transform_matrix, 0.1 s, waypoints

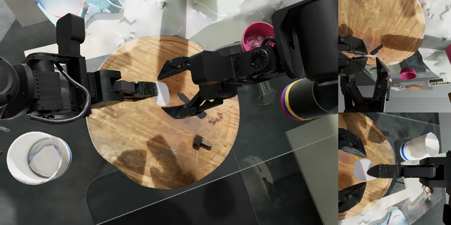R 299 9 134, 13 63 -77, 98 -19 1, 59. L 304 26 142, -14 -75 -64, -12 -63 77, 2. Camera 203 141 867, 7 -18 -98, -32 -94 15
right matrix: 0.139 0.982 0.126 0.299 0.754 -0.187 0.630 0.009 0.642 0.007 -0.767 0.134; gripper: 0.059
left matrix: 0.982 -0.123 -0.143 0.304 -0.189 -0.632 -0.752 0.026 0.002 0.765 -0.644 0.142; gripper: 0.002

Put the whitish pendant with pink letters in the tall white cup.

right matrix: 0.139 0.982 0.127 0.298 0.754 -0.188 0.629 0.010 0.642 0.008 -0.767 0.133; gripper: 0.065
left matrix: 0.982 -0.124 -0.141 0.305 -0.187 -0.634 -0.751 0.027 0.004 0.764 -0.646 0.142; gripper: 0.000
